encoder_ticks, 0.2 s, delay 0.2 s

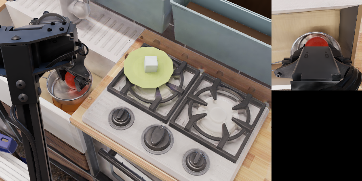R joints 38 32 11 -1 45 42, 279 216 -31, 0 -1 -100, -8 -100 1, 41. Camera -11 -128 600, 45 29 -84, 54 -84 0
2476,2412,2175,2041,2564,2525,41

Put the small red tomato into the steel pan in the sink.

2482,2415,2172,2042,2567,2529,56
